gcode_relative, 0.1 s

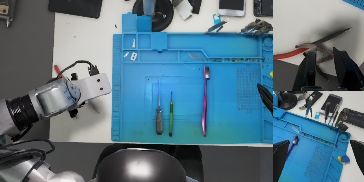R 240 -272 201, 73 34 -60, 40 -92 -4, 82. L 197 173 62, 1 -6 -100, -93 -36 1, 23. Camera 154 10 865, 8 3 -100, 4 -100 -3

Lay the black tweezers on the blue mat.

T1 G91 G1 X0.0 Y0.0 Z0.0 A0.0 B0.0 C0.0 S81.8
T2 G91 G1 X3.1 Y14.5 Z-3.6 A1.2 B0.7 C7.8 S22.3
